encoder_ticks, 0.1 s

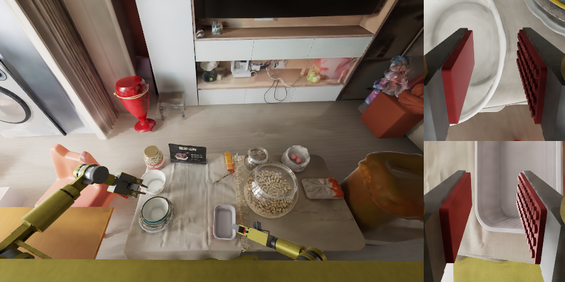R joints -122 90 -125 102 3 -33 -146, 316 -122 129, 45 56 -69, -5 -76 -65, 27. L joints -99 -76 114 -77 -31 60 93, 507 360 119, 25 -33 -91, -91 23 -34, 26. Torso joints 161. Base. Camera 60 1 1022, 66 0 -75, 0 -100 0
658,3076,627,3212,2081,1673,389,27,919,1178,3341,1177,1691,2734,3104,26,161,0,0,2048

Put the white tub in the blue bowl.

658,3076,627,3212,2081,1673,389,27,914,1171,3342,1208,1689,2713,3117,27,161,0,0,2048
